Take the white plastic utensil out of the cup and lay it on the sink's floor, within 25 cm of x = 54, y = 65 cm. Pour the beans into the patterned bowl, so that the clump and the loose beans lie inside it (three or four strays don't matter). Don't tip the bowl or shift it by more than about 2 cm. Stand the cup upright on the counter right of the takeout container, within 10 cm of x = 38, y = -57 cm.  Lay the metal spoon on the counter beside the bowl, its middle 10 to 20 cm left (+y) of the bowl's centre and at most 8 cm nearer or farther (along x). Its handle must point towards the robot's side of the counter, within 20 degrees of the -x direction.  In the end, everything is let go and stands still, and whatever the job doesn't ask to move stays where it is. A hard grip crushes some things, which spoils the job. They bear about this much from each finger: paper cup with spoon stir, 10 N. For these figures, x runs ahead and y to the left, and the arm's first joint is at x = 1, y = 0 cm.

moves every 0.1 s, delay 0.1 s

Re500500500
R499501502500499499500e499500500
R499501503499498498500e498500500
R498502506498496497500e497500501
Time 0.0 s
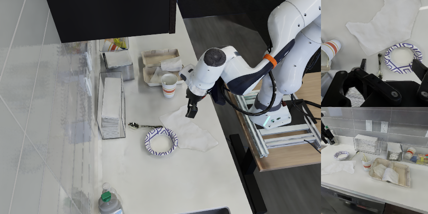C550 R529724437484596521494521402088e644627474

R497503509497494495500e495499501
R496504511496492493500e494499502
R495505512495491492500e492499502
R494505514494490492500e491499502
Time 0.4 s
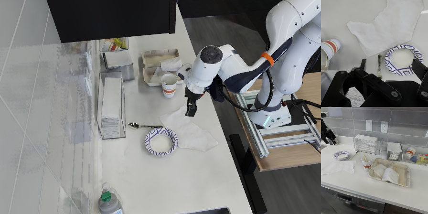C550 R528725440487597519501519402088e643627474

R493505515493488491500e490499502
R492504516492487491500e489499502
R491504517490486491500e487499502
R489503518489485492500e486499503
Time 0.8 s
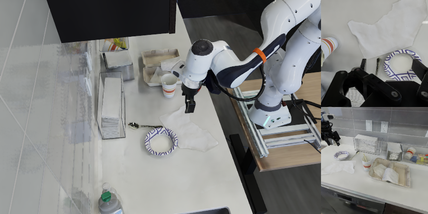C550 R527728445493599511514512402088e641627475

R488503519489484493500e485499503
R487502520488483494500e484499504
R487502520487482494500e483500504
R486502521486481495500e483500505
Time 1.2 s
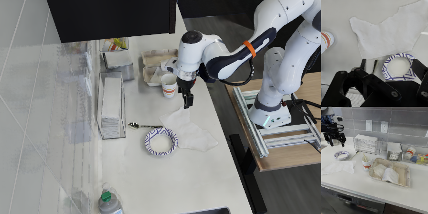C550 R525729452498600500529501404088e637627476

R486501522485481497500e482500505
R486501524485481498500e483500506
R486500525485481500500e483500506
R486499525485481502500e483500507
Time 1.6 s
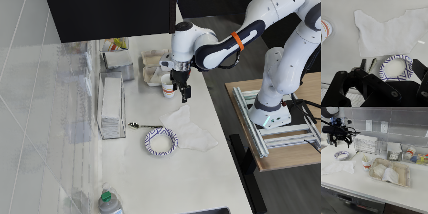C550 R521731460501599487546488412088e634627478

R485498526485481503500e483501507
R485498526485481505500e484501508
R485497528485482507500e483501508
R485497528485482508500e484501508
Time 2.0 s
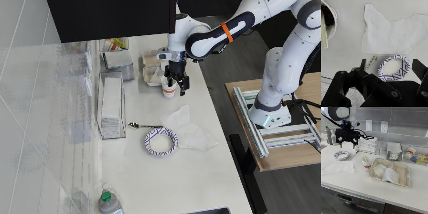C550 R517732468500596474561479424088e630627480

R485497529486483510500e484501508
R484496529487483511500e485502508
R484496530488484512500e485502508
R485495530489485513500e486502508
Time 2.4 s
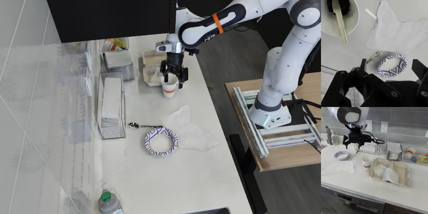C550 R514732478495592462575478437088e627627482

R486495530490486513500e487502508
R486495529491487514500e488502508
R487494528492488514500e489502508
R488494526493489514500e490502507
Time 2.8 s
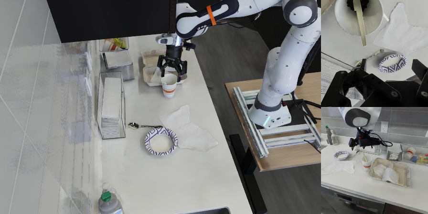C550 R511732487488588454584485448088e625628484

R489494525494491513500e490502507
R489494523495492512500e491502506
R490494521496492511500e491502506
R491494518496493510500e492502505
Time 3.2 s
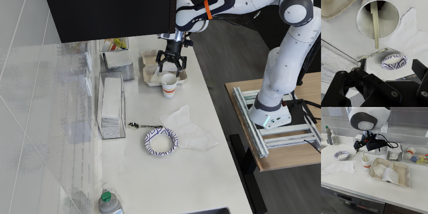C550 R509731494481584450589493455088e624628486

R492494515497494509500e493502505
R493495512497495507500e493501504
R494495508497497505500e494501503
R495495504497498504500e495501502
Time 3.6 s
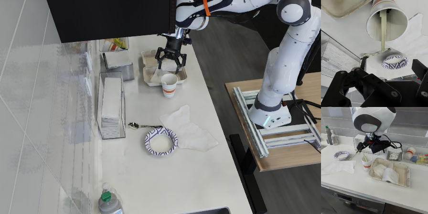C550 R508731498478583448591499458088e623628487

R495495502498498503500
R496495501498498502500
R496496501498498501500
R496496500
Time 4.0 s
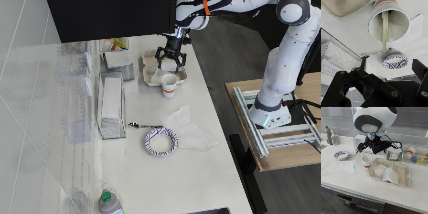C550 R508731499477582448591499459088e622628487

R496496501
R496496501
R496496501
R496496501
R496496501
R496496501
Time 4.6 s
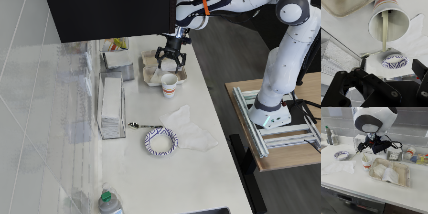C550 R508731499477582447591499460088e622628487

R497497500
R498499500
hold
hold
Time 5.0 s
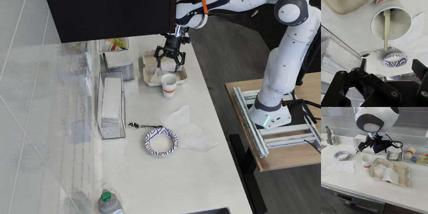C550 R507730499477581446592499460088e621628488

hold
hold
hold
R500505497499501501460
R499509495499502501460
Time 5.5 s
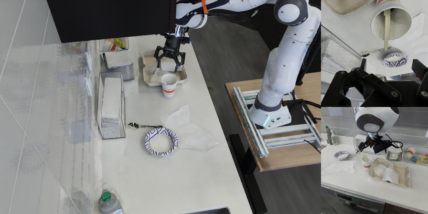C550 R507730499477581446592499460086e621628488

R497520491497503502460
R497529488497504502460
R496536487497504502466
R496539487498505502476
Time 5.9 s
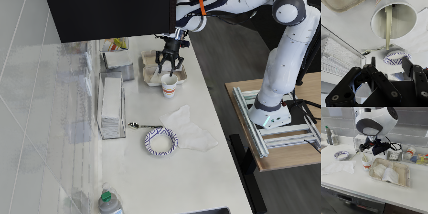C550 R505735496474578442591499458046e618629488

R497533489499504502486
R498526491501503501500
R499518494
R500512495
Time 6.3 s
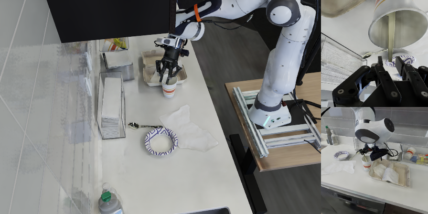C550 R504743493473576441590498456031e614630488

R501508497502501501490
R502506498502501501490
R502505499502501501492
R503505500
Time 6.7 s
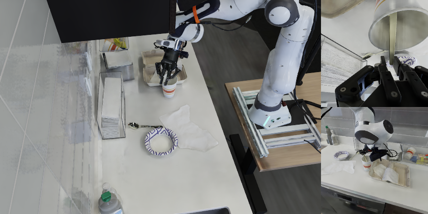C550 R503744492472575441590498456021e613630488

R503505500
R503505500503501500500
R503505500503501500500
R503505500503501500500
R503505500503501500500
R503505500503501500500
R503504499502501500478
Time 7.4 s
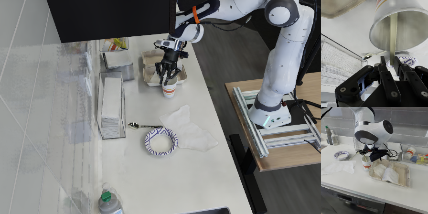C550 R503745492472576442590499456022e613630488

R503502499501501500478
R503499500501501500481
R503498501500501500491
R503497502500501500493
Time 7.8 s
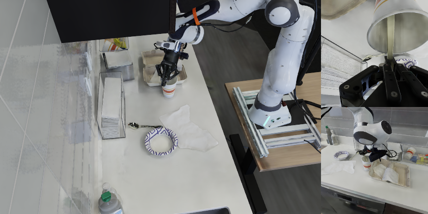C550 R503746491472577442590500456007e613630488

R503498502500501500493
R503497502500501500493
R503497502
R503497502
R503498502
R503497502
R502491500
R501485498499501501493
R501469496498501501493
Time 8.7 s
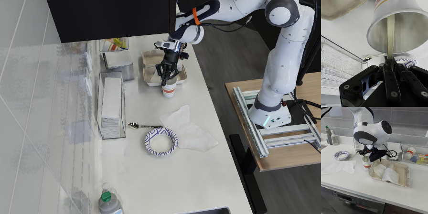C550 R503745492472577442590500456006e614630488

R501455496496501502493
R503439498495500502493
R505428501494500501493
R507423506495500500493
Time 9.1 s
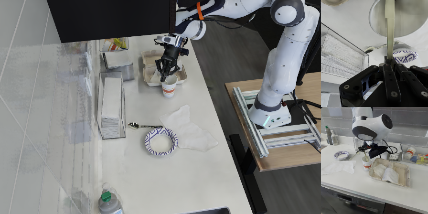C550 R502732491468573440589502455006e620629487

R510423509495500500493
R510445508497499499493
R509468506499499497493
R508488504500499496493
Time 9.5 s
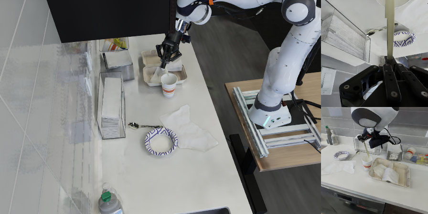C550 R503713492465569437589503454006e627627486

R506498503500499495493
R505500503500499496493
R505500503500499496493
R504500503500499496493
R504500503500499496493
R504500503500499496493
R504500503500499496493
R504500503500499496493
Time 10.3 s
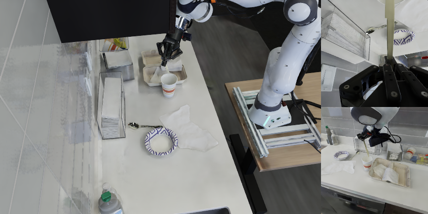C550 R504713492466570437589502455006e629627486

R503500504500499497493
R501500504
R499500503
R499500502
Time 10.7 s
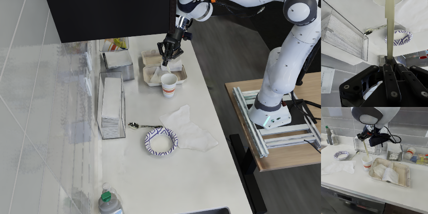C550 R505713492468570437589500455006e628627486

hold
hold
hold
hold
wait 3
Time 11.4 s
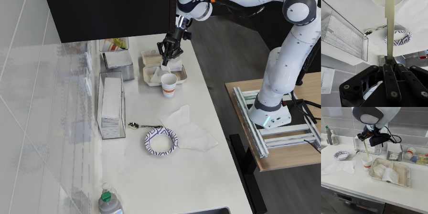C550 R504713493468570437589500455006e628627486

hold
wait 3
R502500488501503498493
R503499477501505496493
R504499462502507495494
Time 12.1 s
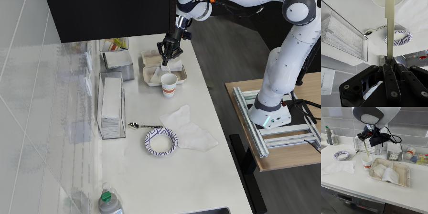C550 R504713492469571437589497454006e628627486

R506498452503509495493
R509499447504510495493
R511499459504509496493
R513501461504509496493
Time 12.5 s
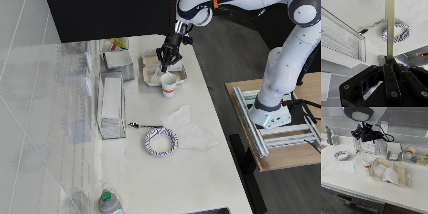C550 R504712478470574440585492448006e632627483

R513502461504510496493
R513504456504511496493
R512504464503509497493
R513505463503509497494
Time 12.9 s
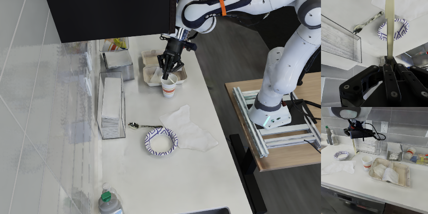C550 R505712466470577443580488442006e636627480

R513507464504510496493
R512508459504511495493
R511507467504509497493
R511508465504509497494
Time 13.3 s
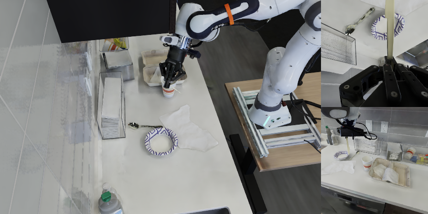C550 R507714454471580447575484435006e639627478

R511509465504510497494
R512511461504511496493
R511509469503509497493
R511509467503509497493
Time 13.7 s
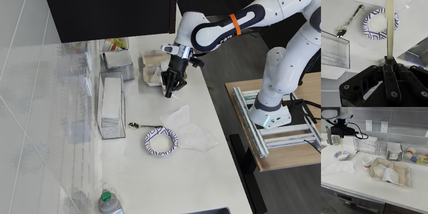C550 R509716442472583451569481430006e640627476

R510509467503510497494
R510510462504511496493
R509509469504509497493
R508510467504509497493
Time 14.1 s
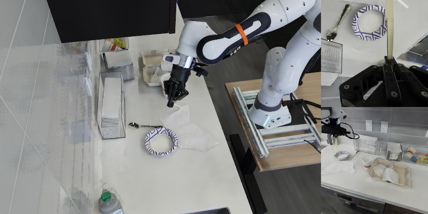C550 R511718430473585455562479424006e641627474

R507511466503510496494
R506513461503511496494
R504510468503509497493
R502509465502509497494
